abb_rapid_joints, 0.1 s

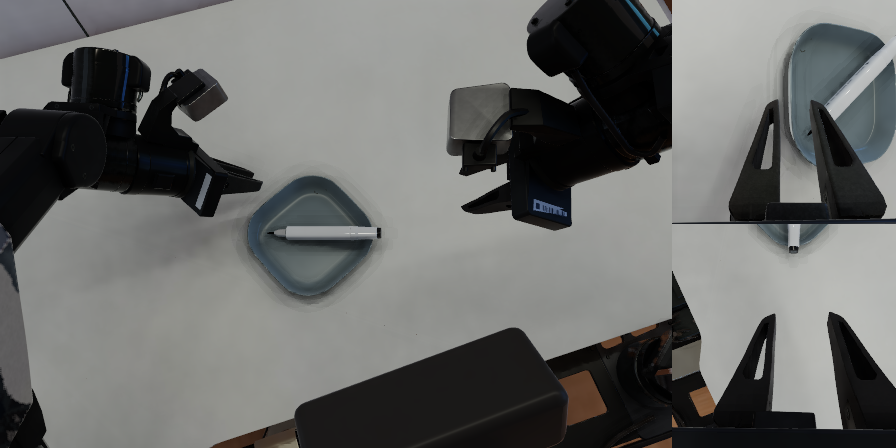R joints 35 90 -90 62 16 -31, 220 -123 187, 18 46 -87, 94 -35 1, 33. L joints -23 121 -92 41 -39 27, 344 77 67, -4 -72 -69, -82 -37 43, 21. Camera 80 53 650, 30 -9 -95, -30 -95 0
T_ROB_R: MoveAbsJ [35.1,90.2,-90.4,62.5,16.2,-30.7], vmax, fine, tool0;
T_ROB_R: g_MoveTo 33.4;
T_ROB_L: MoveAbsJ [-23.3,120.5,-92.0,40.7,-39.3,26.9], vmax, fine, tool0;
T_ROB_L: g_MoveTo 21.2;

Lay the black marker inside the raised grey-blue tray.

T_ROB_R: g_MoveTo 33.9;
T_ROB_L: MoveAbsJ [-20.5,119.2,-97.9,48.8,-40.2,29.7], vmax, fine, tool0;
T_ROB_L: g_MoveTo 22.3;
